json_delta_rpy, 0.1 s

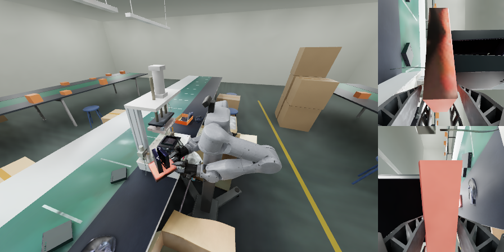R 271 165 213, 47 88 0, 0 0 -100, 30. L 224 198 214, 99 13 0, 0 0 100, 47. Camera -40 693 857, 26 -81 -52, -95 -30 0

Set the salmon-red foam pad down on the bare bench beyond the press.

{"right": {"grip": 0.22}, "left": {"position": {"x": 0.5, "y": -0.2, "z": 0.0}, "rotation": {"roll": 0.0, "pitch": 0.1, "yaw": -0.1}, "grip": 0.50}}
